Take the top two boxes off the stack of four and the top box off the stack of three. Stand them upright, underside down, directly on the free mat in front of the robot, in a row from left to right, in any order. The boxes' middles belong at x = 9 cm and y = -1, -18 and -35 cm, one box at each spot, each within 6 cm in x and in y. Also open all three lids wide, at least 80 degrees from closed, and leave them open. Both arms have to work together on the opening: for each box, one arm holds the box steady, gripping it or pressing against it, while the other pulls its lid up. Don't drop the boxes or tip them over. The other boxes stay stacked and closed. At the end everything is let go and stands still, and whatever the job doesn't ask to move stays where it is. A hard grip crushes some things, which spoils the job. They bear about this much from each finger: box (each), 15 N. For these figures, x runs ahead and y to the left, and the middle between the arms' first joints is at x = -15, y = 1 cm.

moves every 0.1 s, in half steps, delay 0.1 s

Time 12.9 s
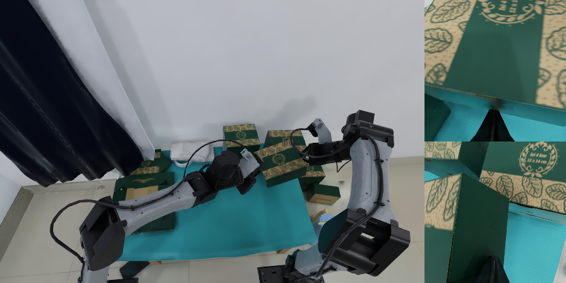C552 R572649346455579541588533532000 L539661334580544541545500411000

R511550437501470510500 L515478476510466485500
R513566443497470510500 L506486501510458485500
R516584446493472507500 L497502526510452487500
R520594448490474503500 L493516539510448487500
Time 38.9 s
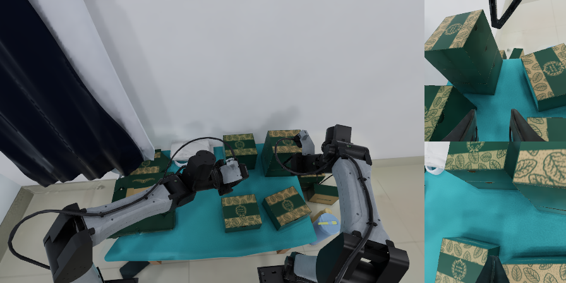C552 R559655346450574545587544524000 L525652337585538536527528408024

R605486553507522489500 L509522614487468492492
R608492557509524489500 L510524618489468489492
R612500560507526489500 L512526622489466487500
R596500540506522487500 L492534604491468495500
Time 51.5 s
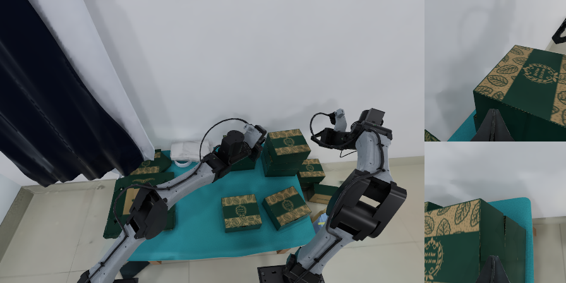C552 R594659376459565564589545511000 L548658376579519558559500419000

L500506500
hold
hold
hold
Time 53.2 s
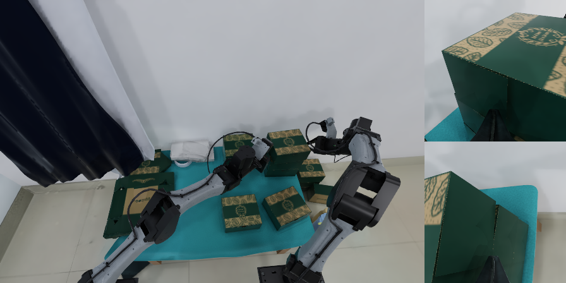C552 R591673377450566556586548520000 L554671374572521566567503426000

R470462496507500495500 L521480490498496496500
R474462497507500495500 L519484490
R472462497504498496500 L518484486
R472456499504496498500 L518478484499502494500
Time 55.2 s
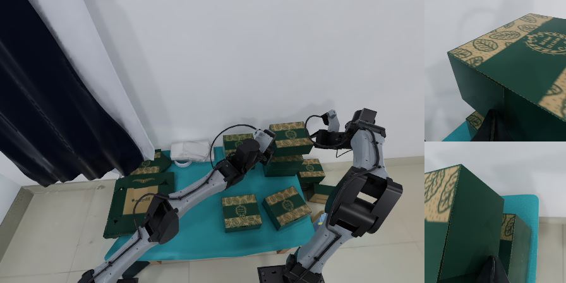C552 R590662377455567559589542519000 L554661376568519571572501431000

R482502502501494506500 L516504480500510500500
R482502502501494506500 L516506480500510500500
R482502502499496506500 L516506480500510502500
R482502502499494506500 L516506480498510502500
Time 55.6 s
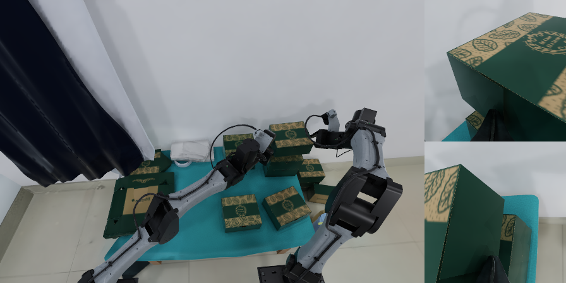C552 R590662377455567559589542519000 L554661376568519571572501431000

R482502502501494506500 L516504480498510500500
R482502502501494506500 L516502480500510500500
R482504502501494506500 L516502480500510500500
R482504502501494506500 L516502480500510500500
R482504500499494506500 L516502480500510500500
R470502494499494506500 L507500477500510500500
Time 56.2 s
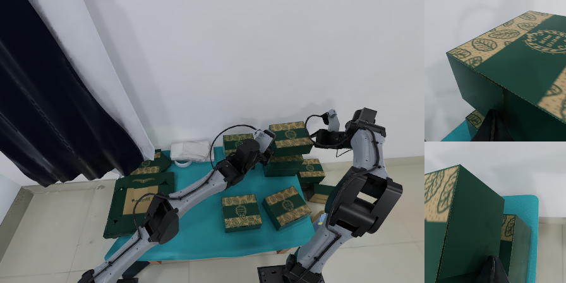C552 R590662377456567559589542519000 L554661376568519571572501431000

R463500492501494506500 L495498471500510502500
R436498478499494506500 L470484460500510504500
R420504464497496506500 L447432453504510498500
R425522453490500503500 L427382455508508497500
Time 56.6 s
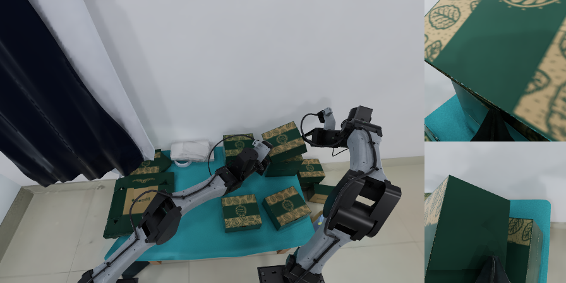C552 R580656376452563561587541526000 L551678369569531566569502427000

R464542462484506502500 L440366481513504493500
R499558476480508500500 L461364503518500486500
R495566471478510497500 L447364504520498488500
R499568474478510495500 L446366510522496488500
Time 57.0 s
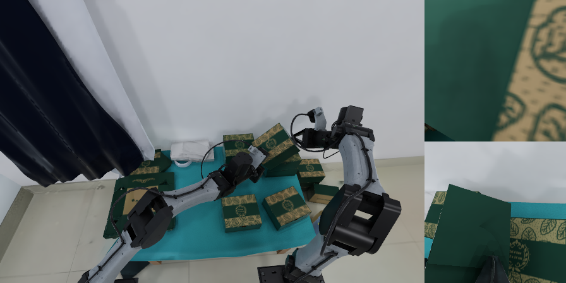C552 R571653372449562560586543529000 L546679362571538560564502423000

R509560479481510494500 L455356519522494486500
R524558487483512492500 L468354530524492483500
R527566489481512494500 L468358534522490482500
R527568489481510494500 L468360536522488482500
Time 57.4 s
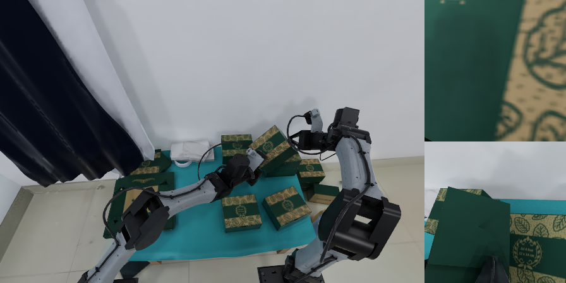C552 R568652371449561560585543529000 L545679360571539558562503422000

R527566489481510494500 L468358536522488480500
R527562489481510494500 L470358535522488480500
R523554491483508494500 L477360525520490480500
R494548479485506494500 L465370506518496486500
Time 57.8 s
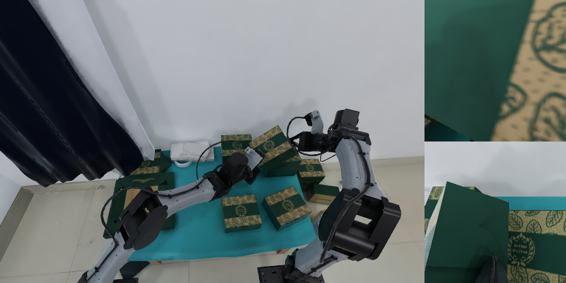C552 R571655370453564561588541525000 L540674365568536564566506425000

R460546463484502496500 L453402470511504495500
R431532454488498497500 L456454430501516508500
R424500459499496494500 L459528419491520521500
R424486461505496493500 L463586419484524530500
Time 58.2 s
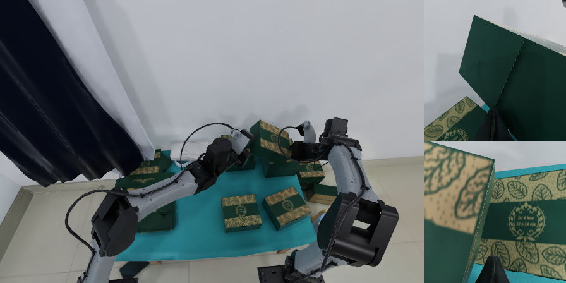C552 R563664362455572553589542519000 L527646364567522571571510430000

R426486461505498493500 L463616421479526538500
R428488461503498494500 L465620419477526538500
R428484463505498495500 L464612415477528538500
R428484465504498496500 L464604411478530536500
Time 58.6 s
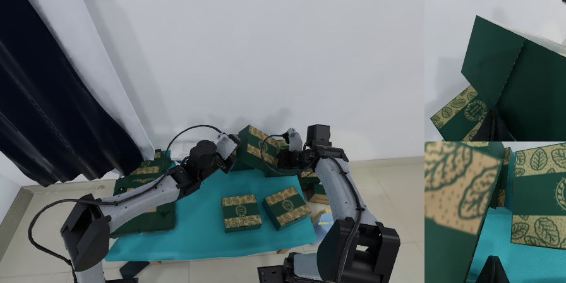C552 R551665354458576550591537519000 L514648358565530570569517429000

R428484465504498496500 L466600411478530534500
R428484465506498497500 L466596411478532532500
R426484465506498497500 L466598409478532534500
R428484465504500498500 L466598409476532531500
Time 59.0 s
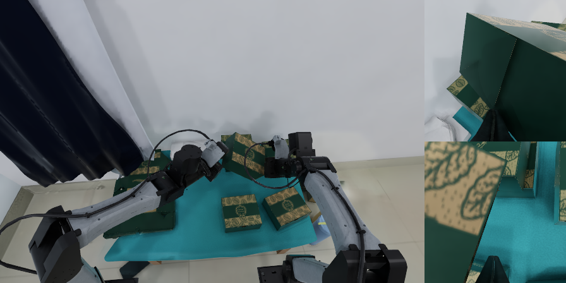C552 R539666345461579548592533521000 L502649350562539568564524427000

R429488467504500498500 L466598409476532531500
R427492467504500498500 L467600407474532531500
R429496467504500498500 L468600410474532531500
R429498469504502498500 L468600410474532529500
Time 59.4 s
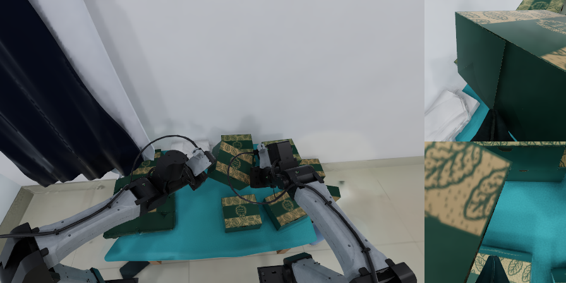C552 R527667337463582545593529522000 L490651343559547566559530425000

R431500474506502501500 L468606410474534529500
R430500476506504501500 L468610410472534529500
R434502480508504501500 L470620410472532529500
R433506484508506501500 L470626412470532529500
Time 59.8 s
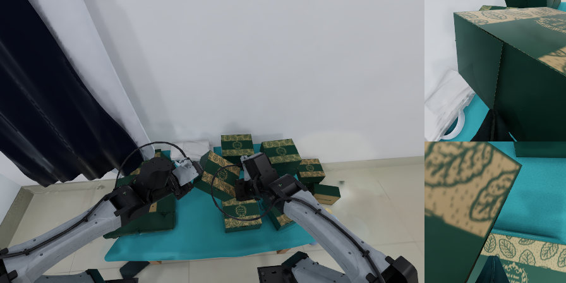C552 R516672328467585541594525524000 L479653335556553564553536423000

R435510486508506503500 L470630412470532531500
R437520491508506503500 L472638412468530530500
R438530495508506503500 L476642413468530528500
R457514509510506503500 L493624427469528523500
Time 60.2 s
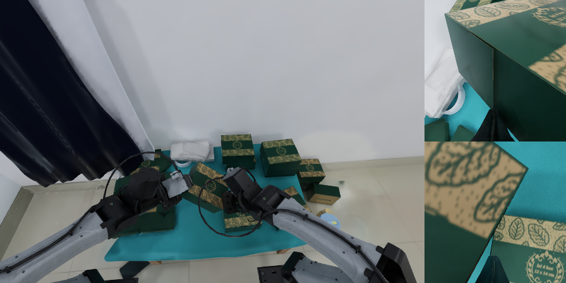C552 R507679320469587539594522525000 L470662329552560561547540421000

R456512511509506505500 L493622427469528521500
R450518510511506507500 L489628426470526517500
R443536503511504507500 L481642419470524517500
R445538504511506507500 L485640422470524513500
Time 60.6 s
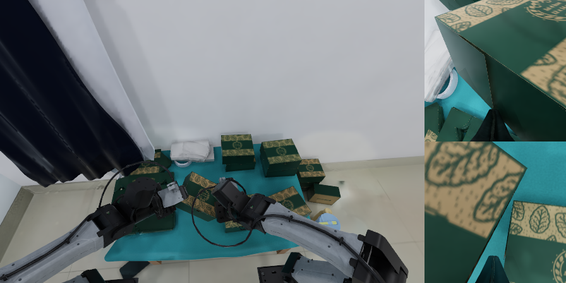C552 R502687316471588538594520526000 L464671325549564560543542420000

R447536506511506507500 L487638424471524511500
R448530510511506509500 L489630426471522507500
R456520515513506510500 L495618427469522506500
R461514520513508510500 L500610432469522504500
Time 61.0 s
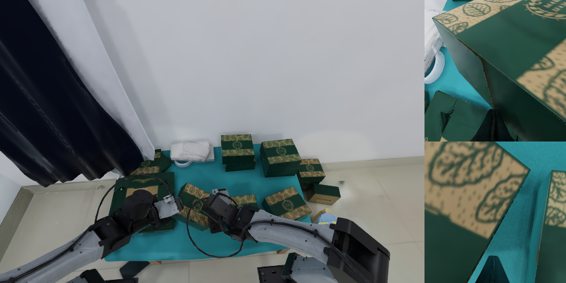C552 R497698312471588537594520526000 L459683321547565559541543420000

R467508526513508510500 L506602436469522504500
R470504531513508510500 L507598438469522504500
R472500531515506510500 L509596439469522504500
R474488533515506510500 L509588441467522504500
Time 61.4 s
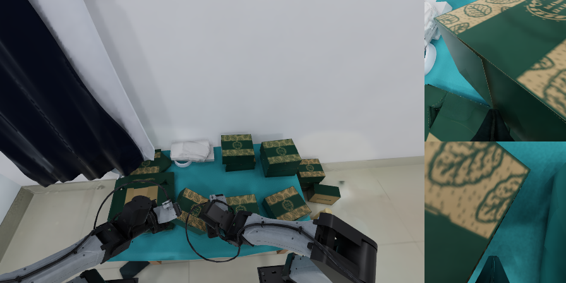C552 R496704310471588537595520525000 L458687320548564560541544420000

R474486533515506510500 L509588439467522506500
R474486535515506510500 L509586441467520506500
R474488535515506510500 L509592441467520506500
R474488535515504510500 L509590441467520506500
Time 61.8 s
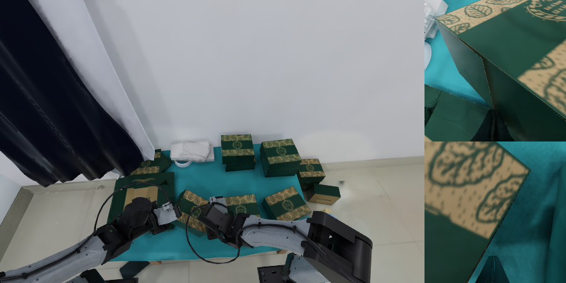C552 R495706310471588537595520525000 L458690320548564560541544420000

R475486537515504510500 L509590439467520506500
R478490536513504508500 L509590437467520506500
R480490536513504506500 L512588435467522506500
R480488534513504506500 L514584433465522506500
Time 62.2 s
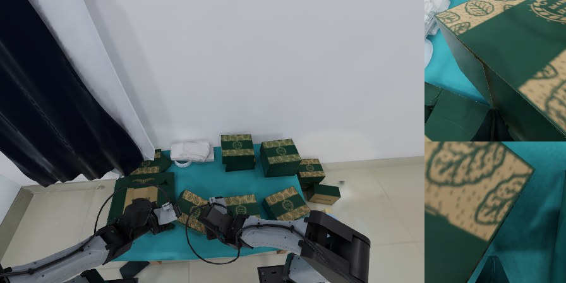C552 R494707310470587538594521525000 L457691321547563561542545421000

R482486532511504505500 L516578431465524506500
R484486532511506505500 L516576431465524504500
R482486532511504505500 L516576431465524504500
R482486532511504505500 L516576431465524504500
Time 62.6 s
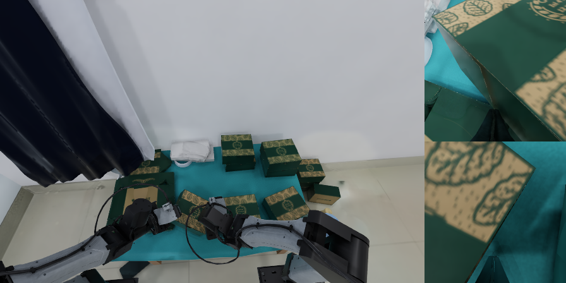C552 R494707311470587539594521525000 L457692321547564561542545421000

R484486530511504505500 L518576432465524504500
R485484528511504505500 L518574432465524504500
R485484528509504505500 L518574432465524504500
R485484528509504505500 L518574432465526504500
R485484528509504505500 L520574432465526504500
R485484528509504505500 L520574432465526504500
R485484528509504505500 L520574432465526504500
R485484528509504505500 L520574432465526504500
R485484528509504505500 L520572432465526504500
R485484528509504505500 L520572432465526504500
R500500500500500500500 L500500500500500500500
hold
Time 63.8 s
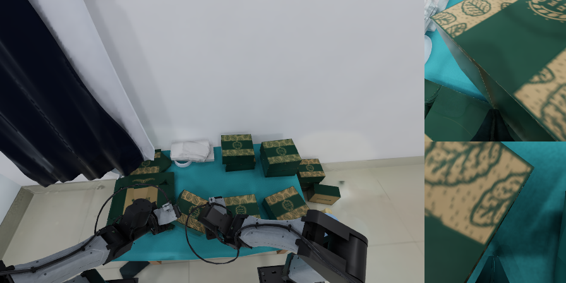C552 R494707311470587539594521525000 L456692321546563562542546422000

L500508496
R503498510 L493536487487502509500
R506498515504506498500 L491546487484500512500
R508498515504506498500 L491546487484500512500
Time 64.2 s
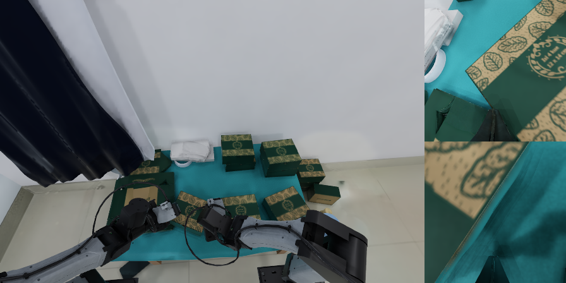C552 R493707309468587537593523527000 L458687322550557565544548424000

R508498515504504498500 L489546489484498512500
R507498513504504498500 L489544489487498511500
R507498511 L491534491489498509500
R505498509 L491532489489500507500
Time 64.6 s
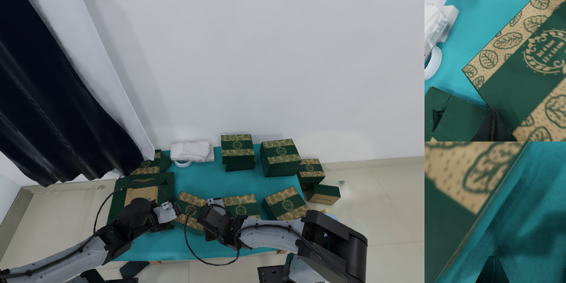C552 R493707309468587537594523527000 L458688322549560564543547423000

R503498506 L491530487491500507500
R502500504 L493526487491500505500
L493524487492500503500
L495522487494502503500
